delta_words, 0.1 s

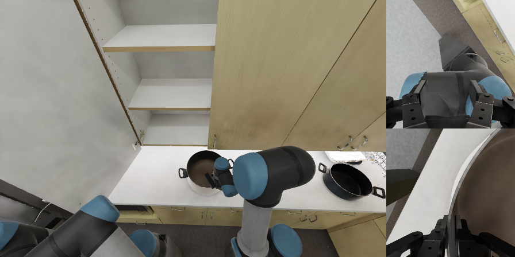R 135 1027 425, 0 100 -1, -46 1 89, 7. L -375 644 55, 11 99 5, 63 -10 77, 50. Camera 1161, -2 73 68, 100 2 0

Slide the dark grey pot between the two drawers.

R right 25 up 3 tipaway 1 cw 1 close 7 L right 0 close 1
